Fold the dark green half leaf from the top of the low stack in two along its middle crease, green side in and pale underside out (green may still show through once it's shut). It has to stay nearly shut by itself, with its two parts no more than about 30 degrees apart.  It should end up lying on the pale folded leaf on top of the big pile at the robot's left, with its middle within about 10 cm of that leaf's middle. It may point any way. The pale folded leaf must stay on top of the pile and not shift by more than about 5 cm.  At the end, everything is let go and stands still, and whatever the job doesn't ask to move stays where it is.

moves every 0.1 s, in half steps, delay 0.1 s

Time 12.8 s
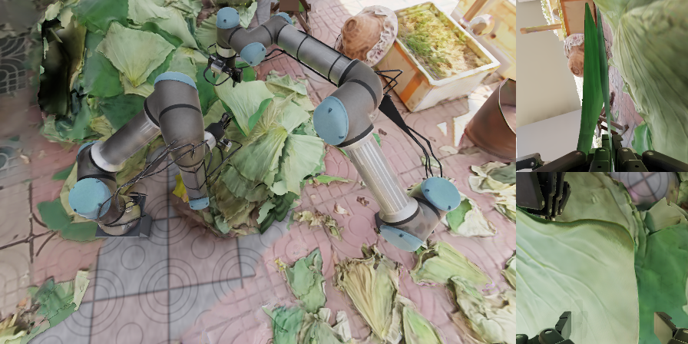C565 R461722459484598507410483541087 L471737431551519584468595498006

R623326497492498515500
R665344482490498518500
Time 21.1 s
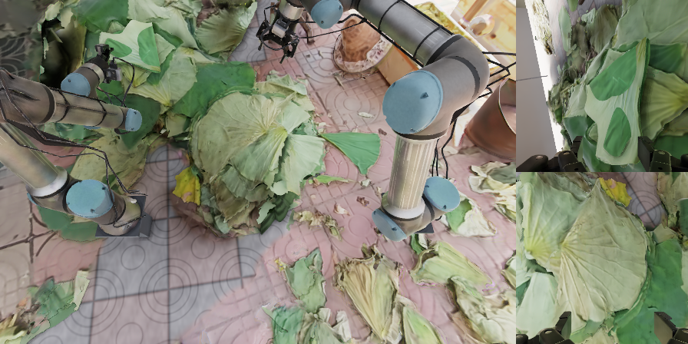C565 R508686453469595497413473542087 L348698470495542590481589457062

hold
hold
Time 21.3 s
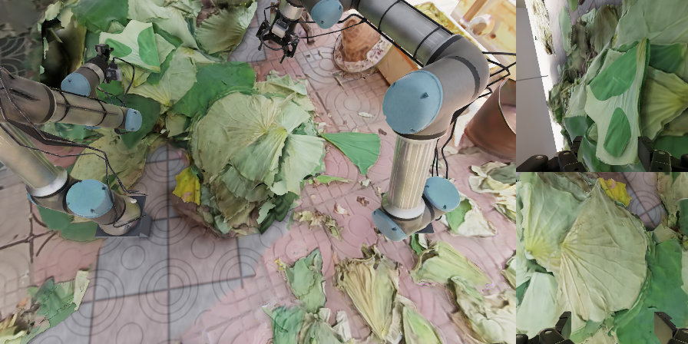C565 R508686453469595497413473542087 L348698470495542590481589457062

hold
hold
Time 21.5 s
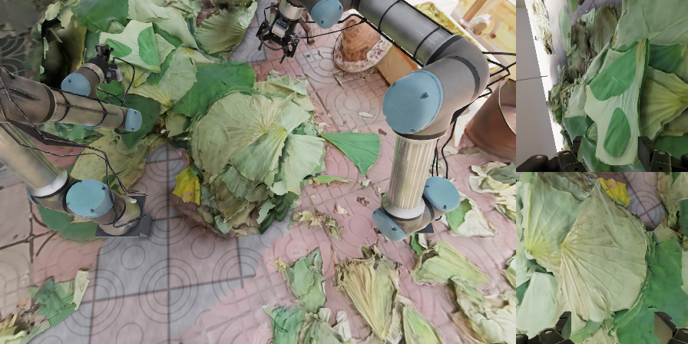C565 R508686453469595497413473542087 L348698470495542590481589457062

hold
hold
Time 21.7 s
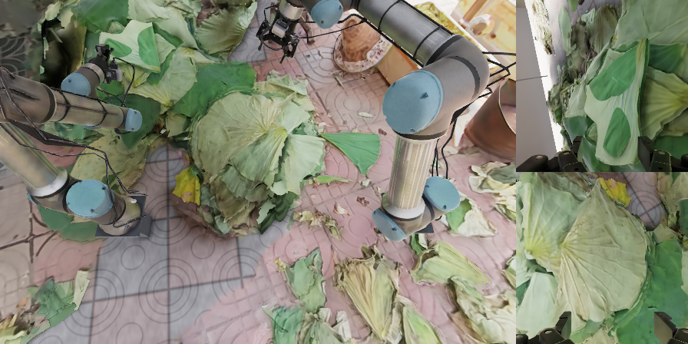C565 R508686453469595497413473542087 L348698470495542590481589457062

hold
hold
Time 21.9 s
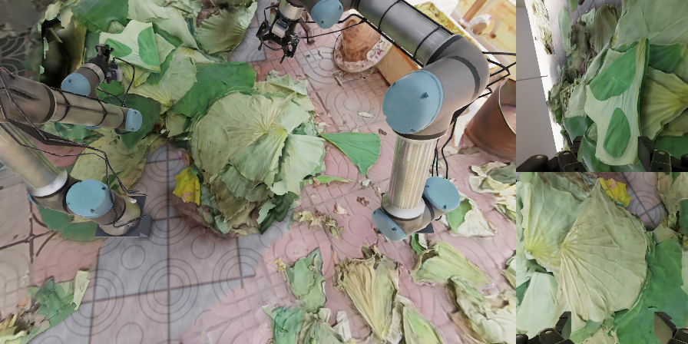C565 R508686453469595497413473542087 L348698470495542590481589457062

done
